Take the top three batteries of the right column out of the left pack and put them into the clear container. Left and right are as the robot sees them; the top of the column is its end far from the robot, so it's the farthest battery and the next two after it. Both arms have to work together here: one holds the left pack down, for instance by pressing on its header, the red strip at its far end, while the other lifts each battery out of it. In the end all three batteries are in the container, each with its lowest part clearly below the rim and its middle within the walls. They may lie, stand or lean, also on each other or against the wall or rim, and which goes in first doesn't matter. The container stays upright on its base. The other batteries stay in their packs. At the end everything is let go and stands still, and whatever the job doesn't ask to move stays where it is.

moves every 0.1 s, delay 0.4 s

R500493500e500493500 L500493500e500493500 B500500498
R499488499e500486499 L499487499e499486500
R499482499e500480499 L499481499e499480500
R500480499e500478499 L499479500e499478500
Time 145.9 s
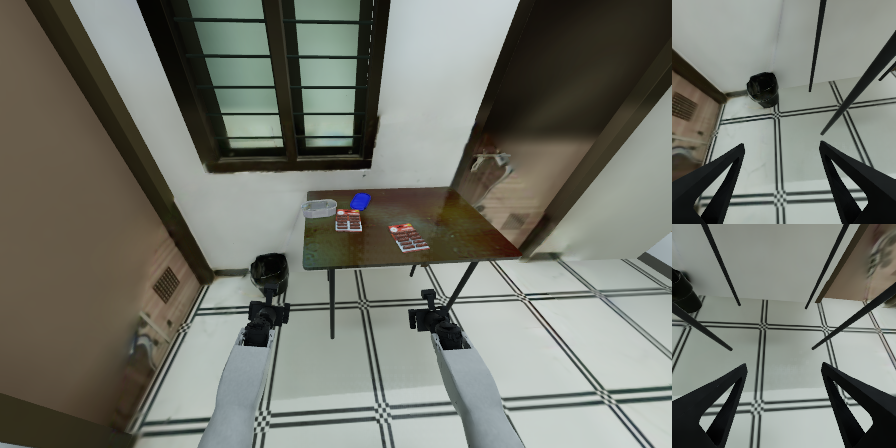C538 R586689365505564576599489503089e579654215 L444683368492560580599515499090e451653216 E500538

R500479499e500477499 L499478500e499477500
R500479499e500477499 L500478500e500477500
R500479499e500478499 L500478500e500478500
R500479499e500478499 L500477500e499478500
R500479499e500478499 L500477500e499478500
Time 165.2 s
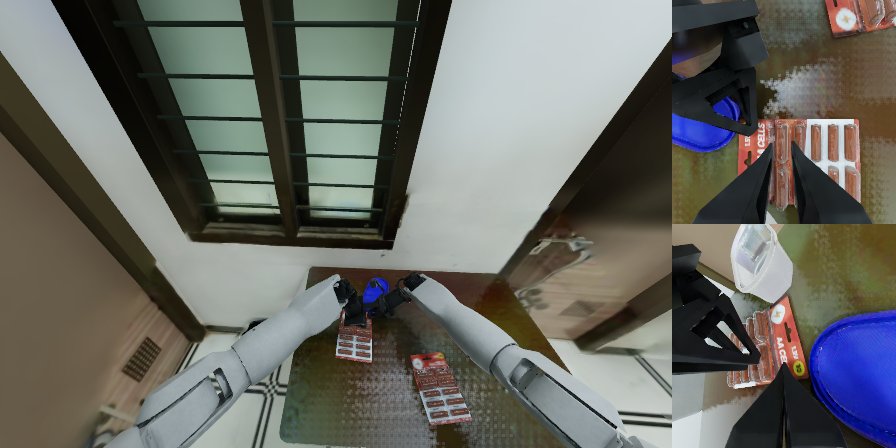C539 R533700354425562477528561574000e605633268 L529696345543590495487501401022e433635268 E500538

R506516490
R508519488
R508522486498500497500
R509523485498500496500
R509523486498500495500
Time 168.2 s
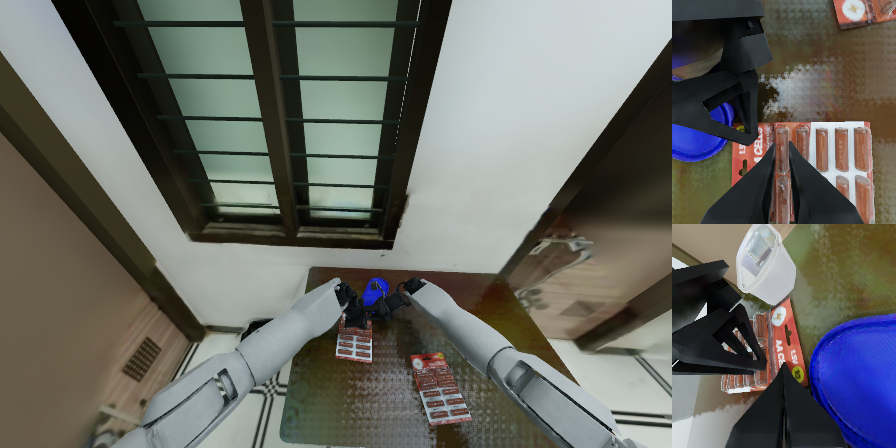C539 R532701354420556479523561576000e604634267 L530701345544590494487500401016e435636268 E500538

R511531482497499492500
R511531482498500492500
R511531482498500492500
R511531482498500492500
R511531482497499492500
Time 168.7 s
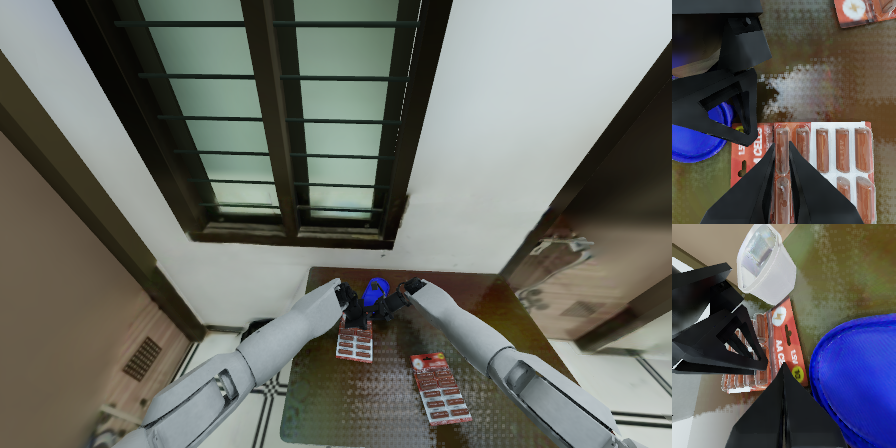C539 R532701354420556479523562575000e604634267 L530701345544590494486500401016e435636268 E500538

R511531482497499492500
R511531482498500492500 L500501499500500501485
R511531482498500492500 L499501500500500501485
R511532481498500492500 L500501500500500500488
R511532481497500492500 L500501500500500500488
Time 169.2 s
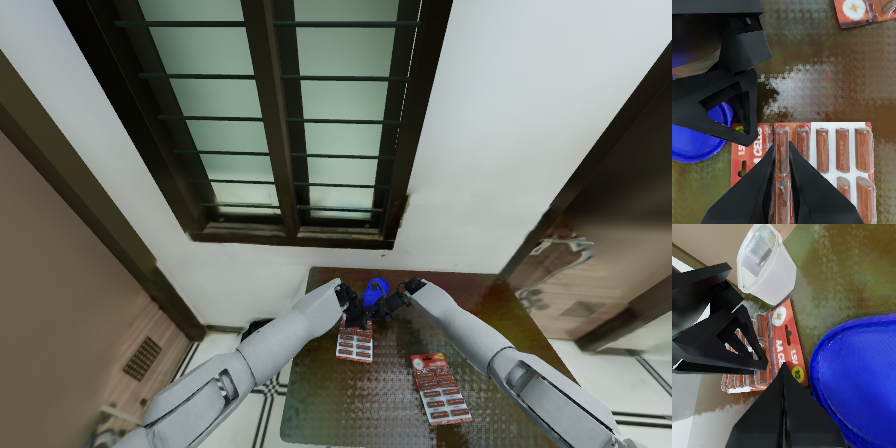C539 R532701354420556479523562575000e604634267 L530701345544589494486500401016e435636268 E500538

R511532481497499492500 L499501500500500501488
R511532481497499492500 L499495502
R511532482497500492500 L500490503
R511532482498500492500 L496477504
R511532481498499492500 L491466504
R511532481497499492500 L478456507499499501490
R511532481497500492500 L463455517502496503490
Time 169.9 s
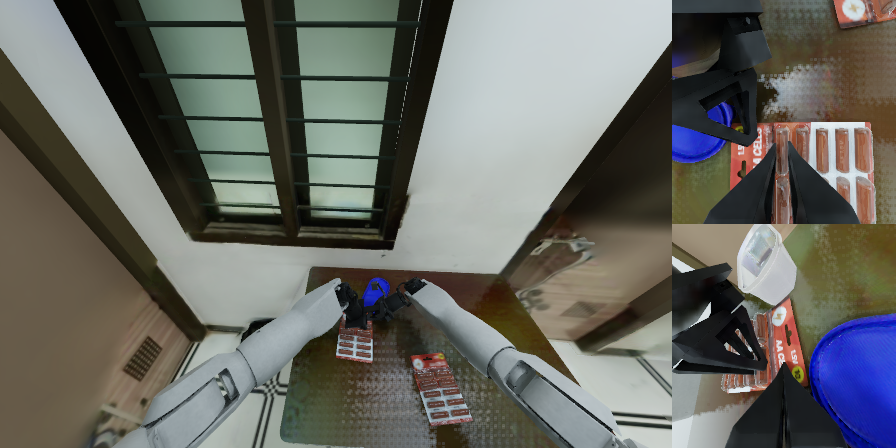C539 R532701354420556479523562575000e604634267 L530701345544590494486500401013e435636268 E500538

R511532481497500492500 L451463520502494507490
R511533481497500492500 L446471519501493509490
R511532482498500492500 L446482519501493510490
R511532481498500492500 L445490519501492510490
R511533481497500492500 L447494519501493509490
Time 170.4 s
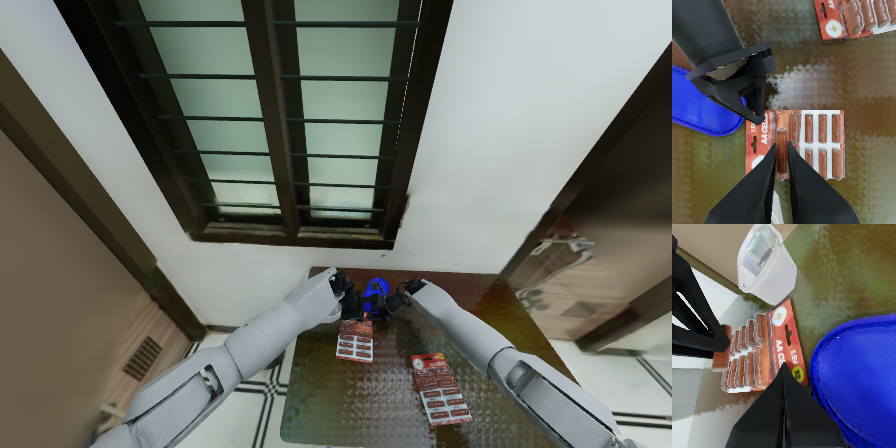C539 R532701354420556479523562575000e604634267 L523687347541591495489499401013e428632270 E500538

R511533481497500492500 L448497518500494509490
R511533481497500492500 L455497516500495507490
R511533481497499492500 L461496514501496505490
R511532481497499492500 L471495510500498502490
R511533481497500492500 L478495508
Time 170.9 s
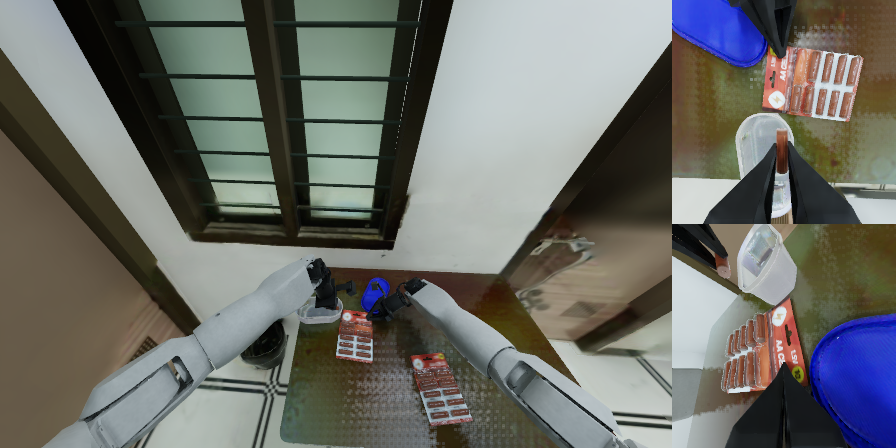C539 R532701354420556479523561575000e604634267 L498683355526596500501499400013e416625271 E500538

R511533481498500492500 L487494507
R511533481498500492500 L494492505e499500499
R511533481498500492500 L498492503e500500499
R511533481497500491500 L500494502
R511533481497500491500 L501497499
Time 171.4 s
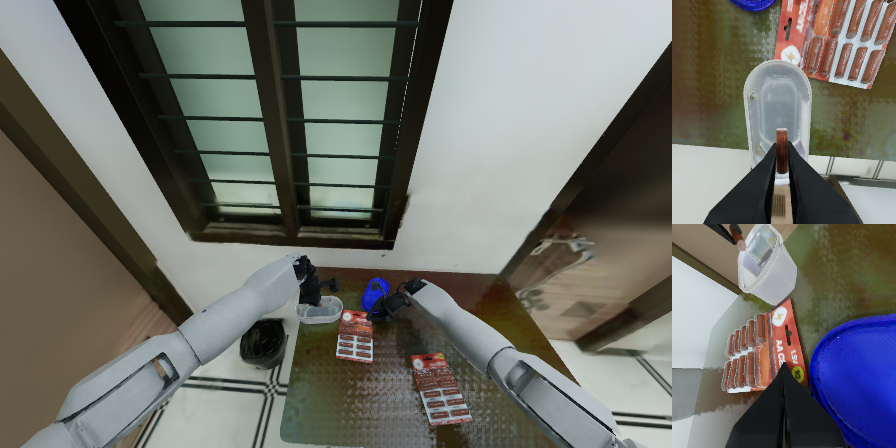C539 R532701354420555479523562575000e604634267 L484685359520598501505500400013e411622270 E500538

R511533481497499492500 L500497499
R511533481498499492500 L499496501
R511533481498500492500 L499497501
R511533481497500491500 L500497500
R511533481497500491500 L500497501
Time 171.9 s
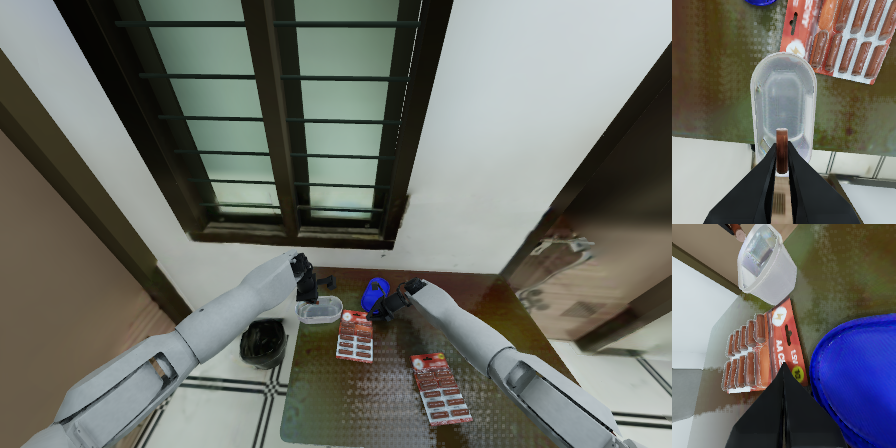C539 R532701354420556479523562575000e604634267 L482683360520598501506500400013e411622270 E500538

R511533481497500492500 L500498501
R511532482498500492500 L501505500
R511532481498499492500 L502511499
R511533481497500491500 L505520499
R511533481497500492500 L506529497
R512533481498500492500 L506531496
R511533481498499492500 L504529496
R511533481497499492500 L503521497
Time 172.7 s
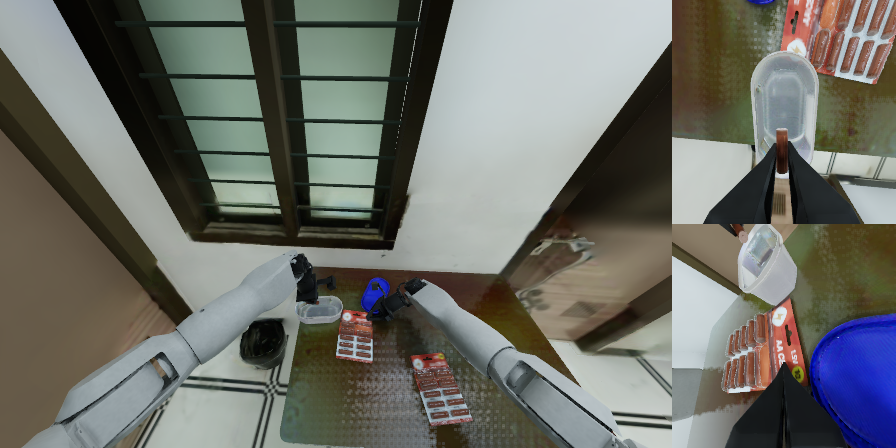C539 R532701354420555479523562575000e604634267 L482685361520598501506500400013e411622270 E500538

R511533481497500491500 L503514498
R511533481497500491500 L502508499500500500514
R512533481498500491500 L503504500501500500510
R511533481498500492500 L503502499501500500508
R511533481497499492500 L502501498
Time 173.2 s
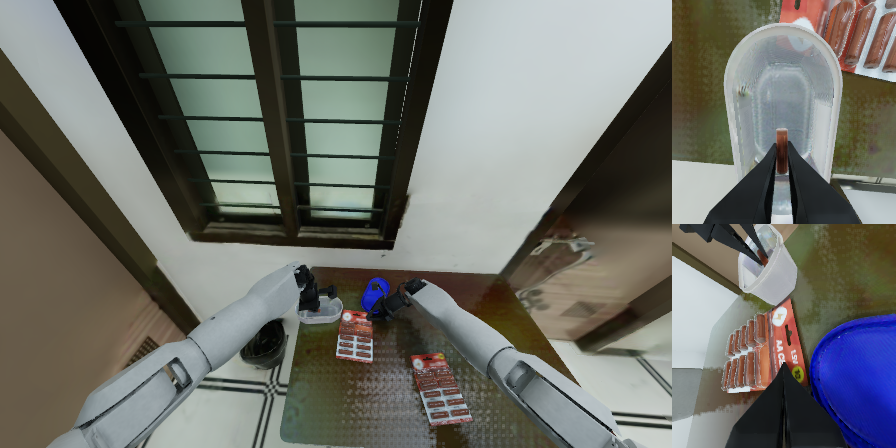C539 R532701354420555479522562575000e604634267 L482698360520598501506499400013e416626269 E500538

R511533481497499492500 L501501498
R511533481497500492500
R511533481498500491500
R511533481498500491500
R511533481497500491500
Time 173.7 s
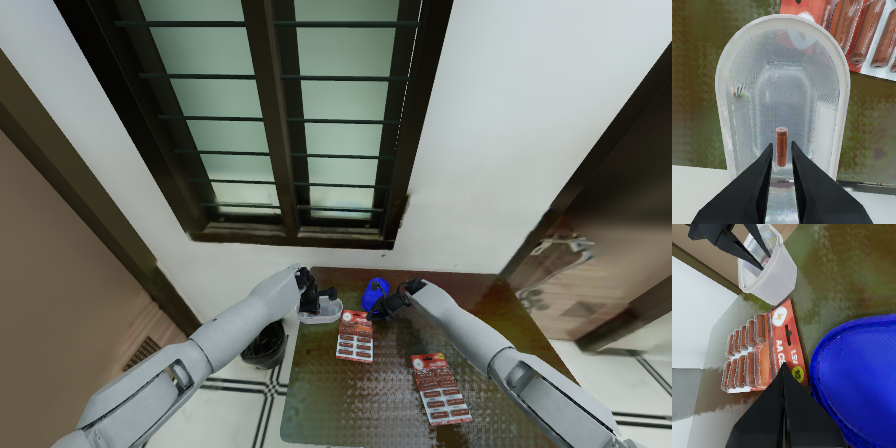C539 R532701354420555479522562575000e604634267 L483699360520598501506500400023e416627268 E500538

R512533481497500492500
R511533481497500492500
R511533481497499492500 L500490500
R511533481497499492500 L500482500
R511533482497500491500 L500466501
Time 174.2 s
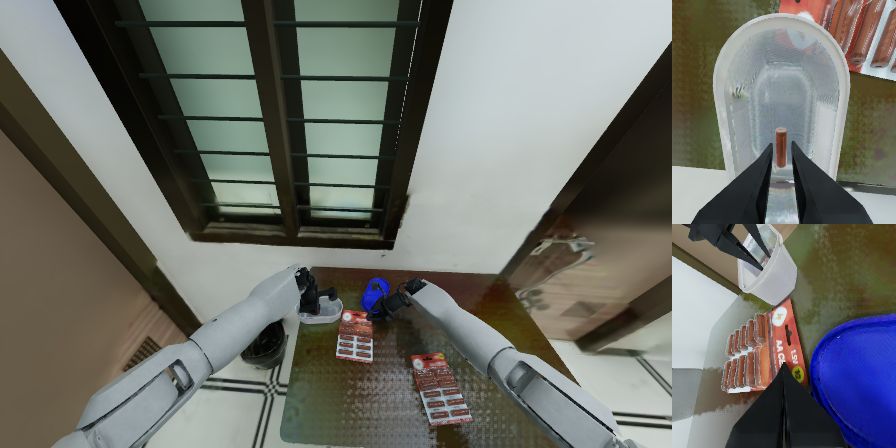C539 R532701354420556479523562575000e604634267 L483700360520598501506500400023e416627268 E500538

R511533482498500491500 L497455503
R511533482498500491500 L508457500501501498500
R511533481498500491500 L520466496501502496500
R511533481498500491500 L537482485500505494500
R511533481497500492500 L549494476499507492500
R511533481497499492500 L557500472498508490500
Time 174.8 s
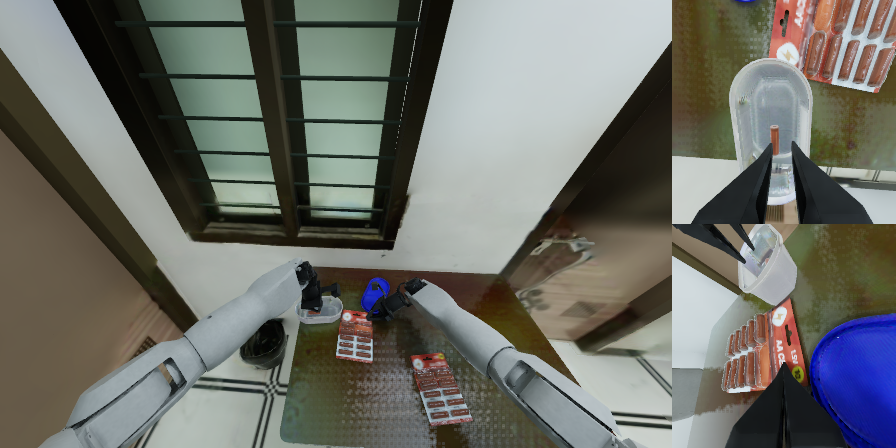C539 R532701354420555479522562575000e604634267 L486688358521598500505499400023e414625269 E500538

R512533481497499492500 L559501471498509489500
R511533482497500492500 L555506474499508490500e526521490
R511533481497500491500 L553512475500507491500e528522489
R511533481498500491500 L546519477499505493500
R511533482498500491500 L537523479498503496500
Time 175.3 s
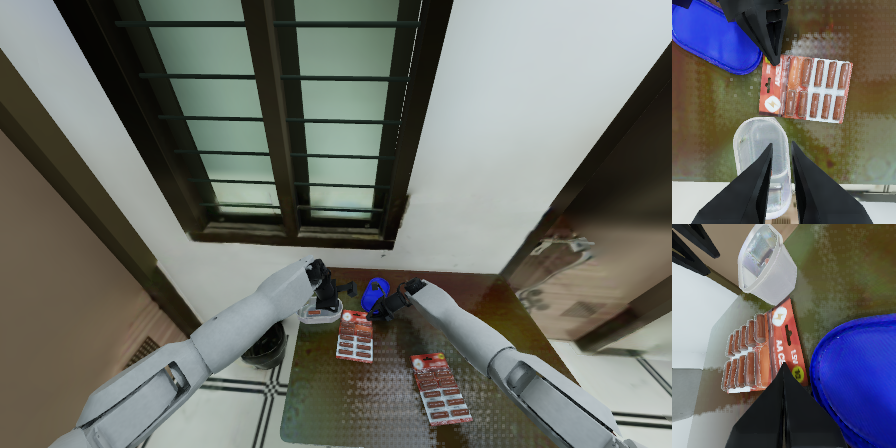C539 R532701354420555479523562575000e604634267 L505681350533595498496500400023e417627268 E500538

R511533482497499492500 L521521490
R512533481497499492500 L511518495
R511533481498500491500 L503512499
R511533482498500491500 L500508500
R511533482498500491500 L499507500
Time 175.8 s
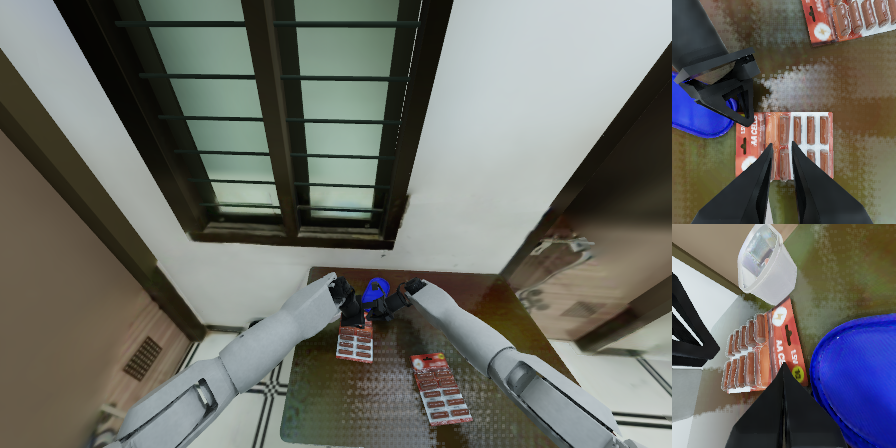C539 R532701354420555479523562575000e604634267 L527688340543590494487500401023e428636264 E500538

R512533481497500492500 L499507500
R511533481497500492500 L500507500
R511533481498499492500 L501507500
R511533482497500492500 L501504500
R511533482497500491500
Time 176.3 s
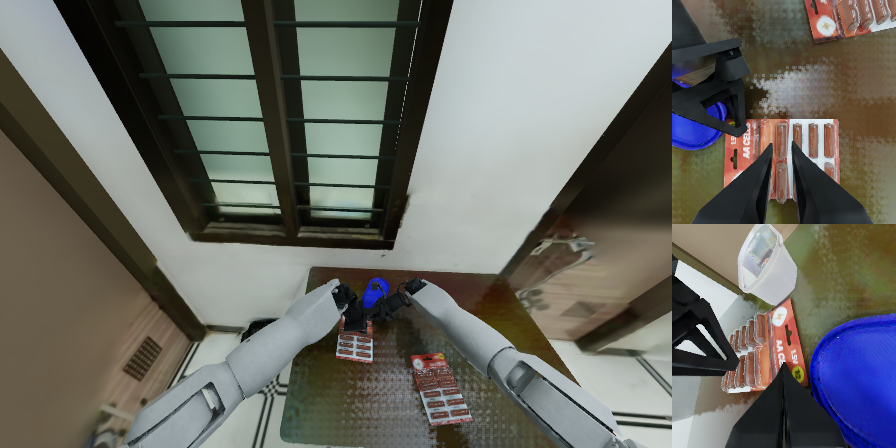C539 R532701354420556479523562575000e604634267 L528694339544590494487500401023e431638263 E500538

R511532482497500491500
R511532482497500491500
R511532482498500491500
R511532482498499492500
R511532482498499492500
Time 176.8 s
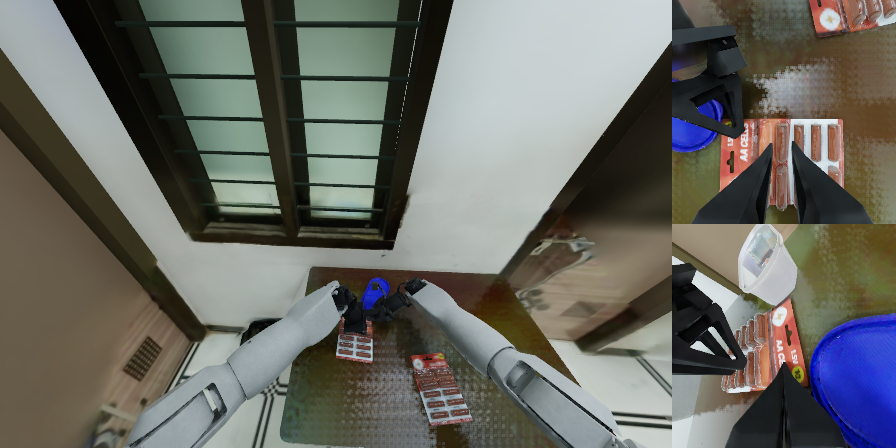C539 R532701354419555479522562575000e604634267 L528696339544590494487500401023e432638263 E500538

R511532482498500492500
R511532482497500491500
R511533481497500491500
R511533482497500491500 L502503500
R511533482498499492500 L503506500
